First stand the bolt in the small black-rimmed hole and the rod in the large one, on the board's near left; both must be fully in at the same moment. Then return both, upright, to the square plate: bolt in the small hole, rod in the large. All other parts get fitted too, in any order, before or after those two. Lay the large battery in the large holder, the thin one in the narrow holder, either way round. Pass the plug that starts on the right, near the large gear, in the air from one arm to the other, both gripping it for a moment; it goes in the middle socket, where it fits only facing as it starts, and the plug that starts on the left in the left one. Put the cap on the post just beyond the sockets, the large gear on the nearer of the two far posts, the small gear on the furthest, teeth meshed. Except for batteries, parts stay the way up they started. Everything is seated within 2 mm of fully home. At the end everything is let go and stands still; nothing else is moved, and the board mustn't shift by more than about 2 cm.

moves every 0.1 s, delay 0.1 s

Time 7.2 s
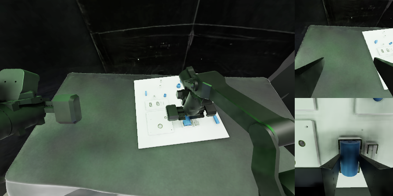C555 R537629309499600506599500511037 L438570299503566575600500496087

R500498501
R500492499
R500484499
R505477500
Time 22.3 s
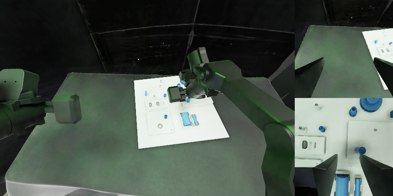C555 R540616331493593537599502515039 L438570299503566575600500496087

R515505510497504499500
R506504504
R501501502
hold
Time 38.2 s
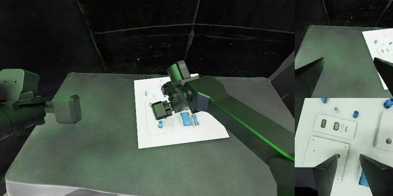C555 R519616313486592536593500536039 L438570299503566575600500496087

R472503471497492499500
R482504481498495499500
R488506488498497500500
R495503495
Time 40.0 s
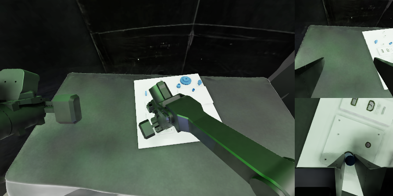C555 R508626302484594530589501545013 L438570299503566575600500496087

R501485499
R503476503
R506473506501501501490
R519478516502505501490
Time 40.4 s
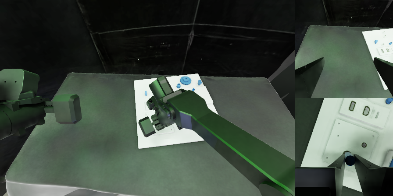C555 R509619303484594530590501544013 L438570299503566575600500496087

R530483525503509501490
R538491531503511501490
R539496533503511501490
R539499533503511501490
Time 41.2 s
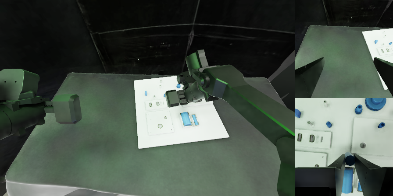C555 R537614326492591540598501519013 L438570299503566575600500496087

R523514521502507501490
R513516513502504501490
R506514507
R501508501
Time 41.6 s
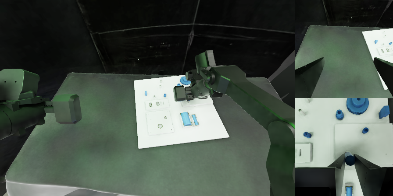C555 R545620333495590543599501510013 L438570299503566575600500496087

R500503500
hold
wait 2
R499500500
R499501501
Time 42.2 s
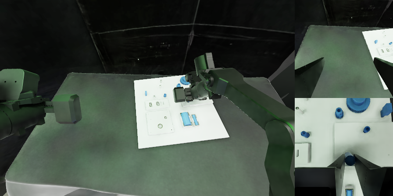C555 R545622333495590543599501510013 L438570299503566575600500496087

hold
R500501500
R501502499
R500503498
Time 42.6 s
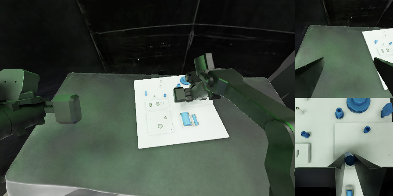C555 R545622333494590543599501510013 L438570299503566575600500496087

R501501499499500500490
R500501499498500499490
R500501501495500499490
R501503502493500499490
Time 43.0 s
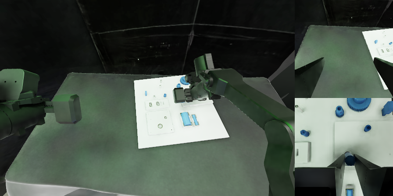C555 R545622333494591542599501511013 L438570299503566575600500496087

R500507503494500500490
R501511503494500500490
R500508501497500499490
R500502500
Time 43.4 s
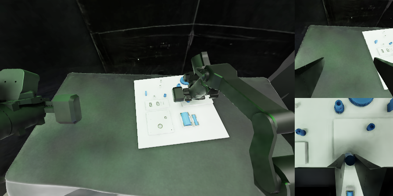C555 R545625334495594534599501511013 L438570299503566575600500496087

hold
hold
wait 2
R501500500499500500519
R501500500499500500519
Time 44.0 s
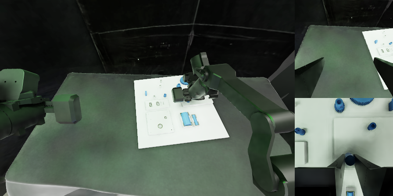C555 R545626334495594534599501511014 L438570299503566575600500496087

R500500500500500500518
hold
R501492500
R501482500
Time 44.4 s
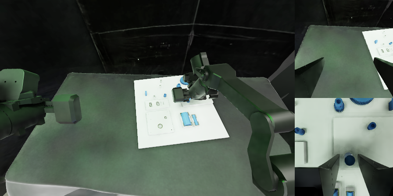C555 R545625334495594533599501511032 L438570299503566575600500496087

R500476503502500500500
R500476506503500501500
R502481525511501501522
R504486541517502501522
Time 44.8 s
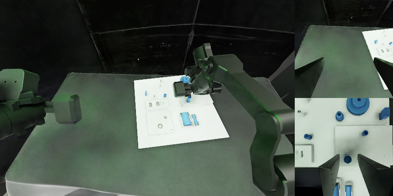C555 R545617337495593537599501510037 L438570299503566575600500496087

R506492552521502502511
R506494555523502502500
R506498554522501502500
R506504551520502501500
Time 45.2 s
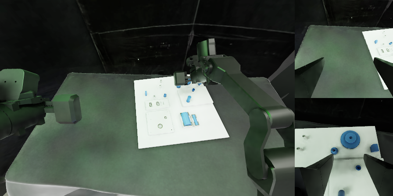C555 R548615357495578562600500508054 L438570299503566575600500496087

R504514539515502501500
R503521528511501501500
R501522515505500501500
R500519507
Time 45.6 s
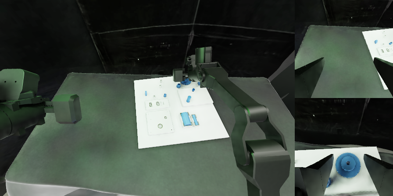C555 R549621371495565576600500507054 L438570299503566575600500496087

R500510502
R499503500
hold
hold
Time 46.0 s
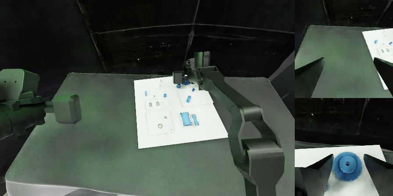C555 R549625372495565576600500506054 L438570299503566575600500496087

hold
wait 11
R500505500500500500490
R499510500500500500490
R500510500
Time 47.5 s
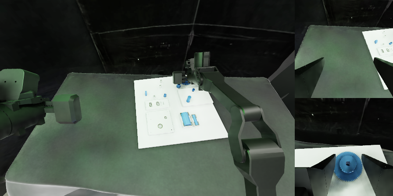C555 R549626372495564576600500506043 L438570299503566575600500496087

R499510499
R499505500500500500467
R500503500500500500467
R500500500500500500482
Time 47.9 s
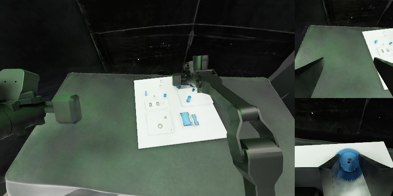C555 R549629372494564576600501507030 L438570299503566575600500496087

R500501500499500500484
R500501500499500500484
R500500500500500500484
hold
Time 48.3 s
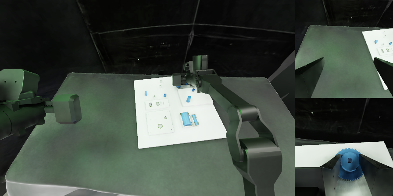C555 R549629372494565576600501507029 L438570299503566575600500496087

hold
hold
hold
R500491499
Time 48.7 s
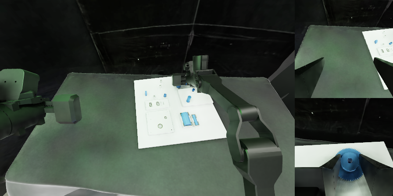C555 R549629372494565576600501507029 L438570299503566575600500496087

R499481499
R487474495500498500490
R474471492501496500490
R458482488501493500490
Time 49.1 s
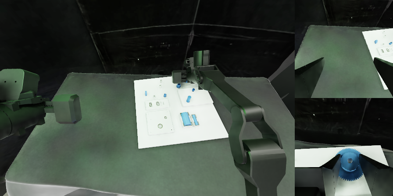C555 R546622371493565576600501508029 L438570299503566575600500496087

R450492485500491500490
R446499483500490500490
R446500484500490500490
R453504486500492500490
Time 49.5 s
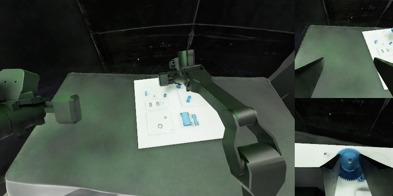C555 R526619365484565575598501520029 L438570299503566575600500496087

R458506488500493500490
R475510492500496500490
R487511497500498500490
R496509499
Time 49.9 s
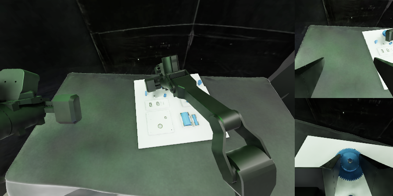C555 R512621361477564573596501529029 L438570299503566575600500496087

R498503500
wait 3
R500501500
R501502500
R502505500
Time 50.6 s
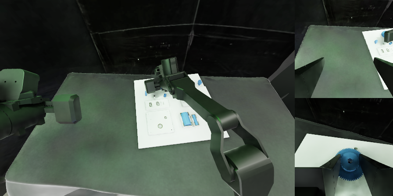C555 R512623360477565573596501529029 L438570299503566575600500496087

R500506500
R500508501
R500510502
R500511501
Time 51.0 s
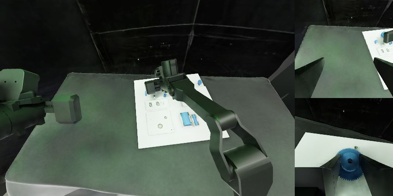C555 R512625361477564573596501529029 L438570299503566575600500496087

R500512501
R500506501
R500503500
hold
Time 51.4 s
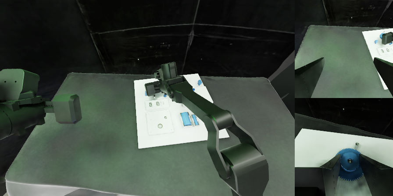C555 R512629361477565573596501529029 L438570299503566575600500496087

hold
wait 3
R500501499500500499518
R501499500500500499518
R500500500500500500515
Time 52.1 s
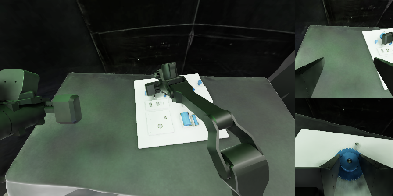C555 R512629361478565573596501528039 L438570299503566575600500496087

hold
R501492500
R502484499
R516481500502503500490
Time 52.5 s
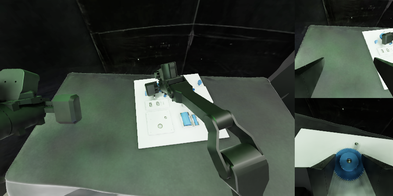C555 R512628361478565573596501528046 L438570299503566575600500496087

R530483501504505501490
R544492502505507501500
R547498502505508501500
R542501502505507501500
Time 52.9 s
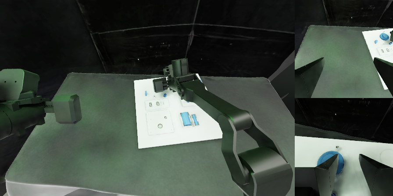C555 R525622361483561578598500521037 L438570299503566575600500496087

R536502501504506501500
R522505500503504500500
R513507500
R505504500
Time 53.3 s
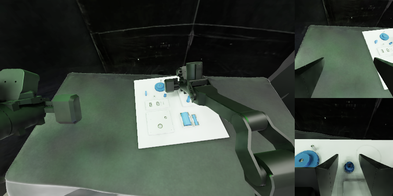C555 R537624362488557582599500514036 L438570299503566575600500496087

R502501500
hold
hold
hold
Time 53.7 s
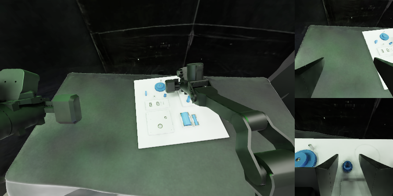C555 R538625362489556582599500514036 L438570299503566575600500496087

hold
R500505500500500500490
R499511500500500500490
R499511500
R499510500
R500506500500500500473
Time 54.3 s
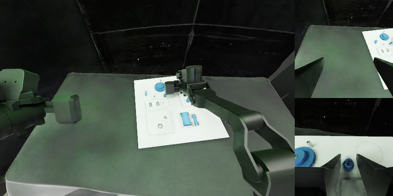C555 R537628362489556582599500514027 L438570299503566575600500496087

R501502500500500500473
R499501500500499500487
R501501500500500500488
R500501500500500500488
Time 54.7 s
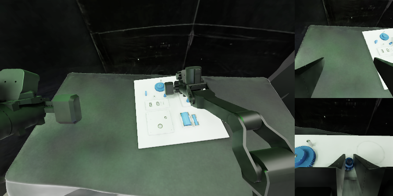C555 R537628362488556582599500514012 L438570299503566575600500496087

hold
R500493500
R500485500
R488480504500497500490
R475478508500494500490
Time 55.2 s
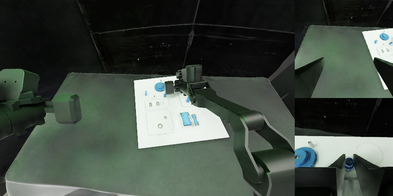C555 R537626362488556582599500515012 L438570299503566575600500496087

R462485513500491500490
R456492516501489500490
R460498515501489500490
R465500513501491500490
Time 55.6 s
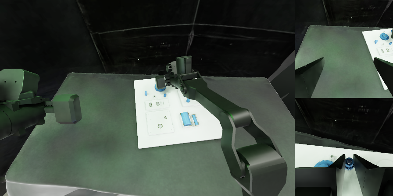C555 R522621367478556580596500527012 L438570299503566575600500496087

R476504508500494500490
R485505505500497500490
R494504503
R499500502
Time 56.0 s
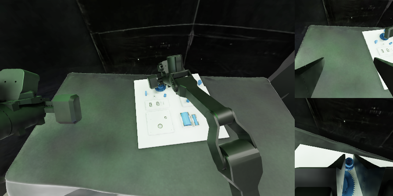C555 R514622370471556578594500534012 L438570299503566575600500496087

hold
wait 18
R500502500
R500505500
R500505500
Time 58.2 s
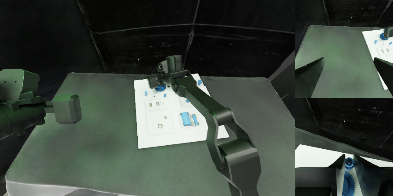C555 R513623371471556578594500534012 L438570299503566575600500496087

R500505500
R500508500
R500510501
R499512501
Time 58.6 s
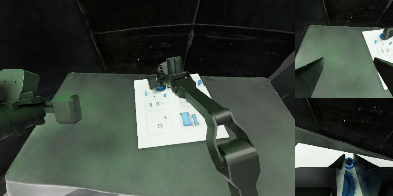C555 R513625371471556578594500534012 L438570299503566575600500496087

R499511501
R499506500
R499502500
hold
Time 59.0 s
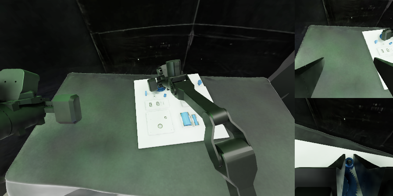C555 R513628371471556578594500534012 L438570299503566575600500496087

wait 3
R499500500500499500516
R500500500500499500516
R501500500500500500516
hold
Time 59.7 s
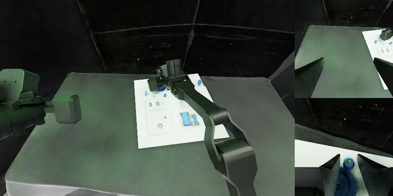C555 R513628371471556578594500535030 L438570299503566575600500496087

R500490499
R500480499
R506469499502500500500
R510462498503501501500
